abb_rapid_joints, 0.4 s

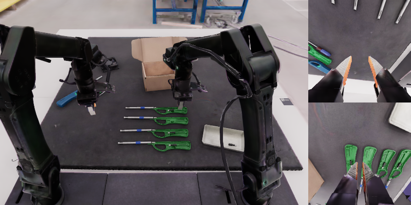R joints 31 119 88 -59 0 114, 350 -110 68, -1 -1 -100, -100 -4 1, 13. L joints -10 102 71 -60 0 68, 311 223 98, -1 0 -100, -98 -17 1, 40. Camera -220 -7 623, 73 0 -69, 0 -100 -1
T_ROB_R: MoveAbsJ [30.9,119.5,87.8,-59.4,0.4,113.9], vmax, fine, tool0;
T_ROB_R: g_MoveTo 12.9;
T_ROB_L: MoveAbsJ [-10.4,101.6,71.5,-59.7,-0.2,68.2], vmax, fine, tool0;
T_ROB_L: g_MoveTo 40.0;

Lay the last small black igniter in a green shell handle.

T_ROB_R: MoveAbsJ [24.9,104.0,69.4,-56.6,0.4,111.8], vmax, fine, tool0;
T_ROB_R: g_MoveTo 12.0;
T_ROB_L: g_MoveTo 40.1;
